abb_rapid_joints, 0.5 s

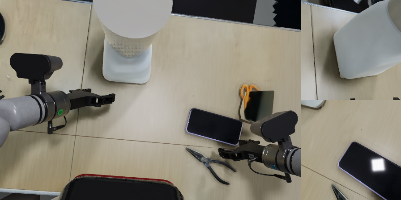R joints -17 97 -87 -109 -124 -90 153, 155 -296 73, 7 28 -96, 40 -89 -23, 64. L joints 7 -121 105 119 144 83 -198, 259 79 119, 29 -47 -83, -16 -88 44, 66. Camera 161 10 848, 13 -9 -99, 8 -99 10
T_ROB_R: MoveAbsJ [-17.1,97.1,-87.0,-108.7,-124.3,-90.2,153.2], vmax, fine, tool0;
T_ROB_R: g_MoveTo 63.8;
T_ROB_L: MoveAbsJ [6.8,-121.0,105.0,119.1,144.5,82.8,-198.0], vmax, fine, tool0;
T_ROB_L: g_MoveTo 65.6;

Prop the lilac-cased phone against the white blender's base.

T_ROB_R: MoveAbsJ [-17.2,96.8,-81.6,-100.3,-118.1,-88.1,151.3], vmax, fine, tool0;
T_ROB_R: g_MoveTo 65.6;
T_ROB_L: MoveAbsJ [3.2,-125.7,118.4,114.3,153.3,78.3,-209.4], vmax, fine, tool0;
